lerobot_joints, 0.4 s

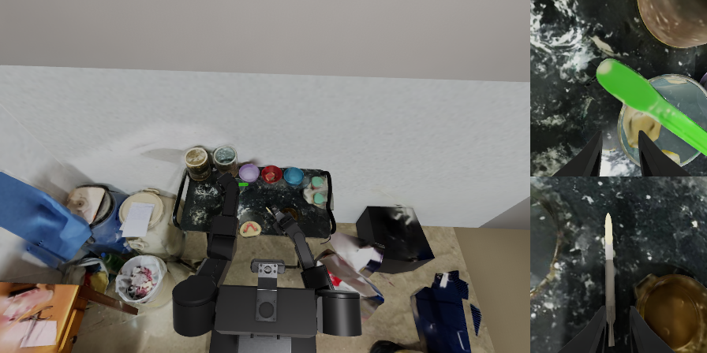R joints -14 3 21 -90 0 18 64, 467 -52 35, 56 24 -79, 60 -78 19, 18. L joints 44 4 -1 55 -1 44 -80, 600 215 81, 29 8 -96, 65 -75 13, 29. Camera -118 10 1331, 54 1 -84, 4 -100 1
{"right_j1.pos": -14.3, "right_j2.pos": 3.1, "right_j3.pos": 20.7, "right_j4.pos": -90.2, "right_j5.pos": -0.5, "right_j6.pos": 17.7, "right_j7.pos": 63.6, "right_grip.pos": 18, "left_j1.pos": 44.4, "left_j2.pos": 3.8, "left_j3.pos": -0.9, "left_j4.pos": 54.8, "left_j5.pos": -0.6, "left_j6.pos": 44.2, "left_j7.pos": -80.1, "left_grip.pos": 29}

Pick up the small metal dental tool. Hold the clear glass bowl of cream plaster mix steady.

{"right_j1.pos": -14.2, "right_j2.pos": 2.9, "right_j3.pos": 21.0, "right_j4.pos": -89.7, "right_j5.pos": -0.1, "right_j6.pos": 17.3, "right_j7.pos": 63.7, "right_grip.pos": 19, "left_j1.pos": 44.5, "left_j2.pos": 3.8, "left_j3.pos": -0.6, "left_j4.pos": 54.5, "left_j5.pos": -0.2, "left_j6.pos": 44.2, "left_j7.pos": -79.8, "left_grip.pos": 30}
